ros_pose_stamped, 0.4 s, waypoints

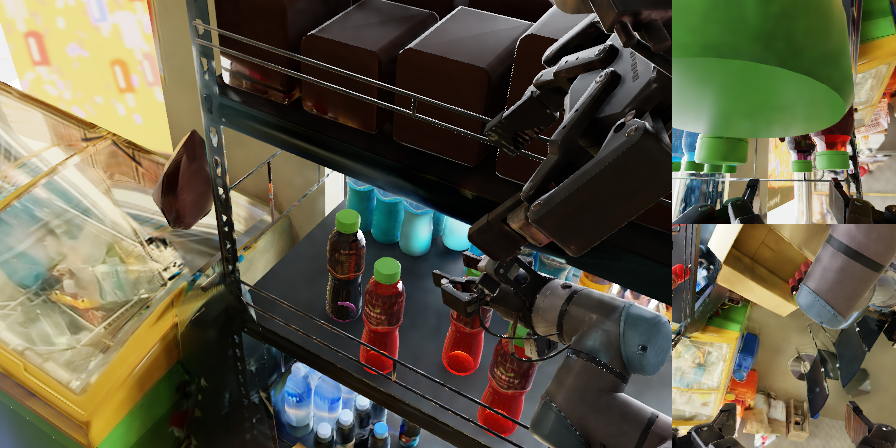R 255 -17 739, 49 34 -80, -61 79 -4, 88. L 559 -365 260, 95 1 -31, -1 100 1, 59. Camera 65 233 965, 61 -47 -63, -61 -79 0
right_pose: {position: {x: 0.2553, y: -0.0171, z: 0.7390}, orientation: {x: -0.310, y: 0.897, z: 0.084, w: 0.303}}
right_gripper: {position: 0.0876}
left_pose: {position: {x: 0.5595, y: -0.3654, z: 0.2596}, orientation: {x: -0.002, y: 0.811, z: 0.006, w: 0.585}}
left_gripper: {position: 0.0593}

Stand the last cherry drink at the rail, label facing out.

right_pose: {position: {x: 0.2553, y: -0.0171, z: 0.7391}, orientation: {x: -0.310, y: 0.897, z: 0.084, w: 0.303}}
left_pose: {position: {x: 0.5456, y: -0.4269, z: 0.2525}, orientation: {x: -0.066, y: 0.808, z: 0.057, w: 0.583}}
left_gripper: {position: 0.0591}
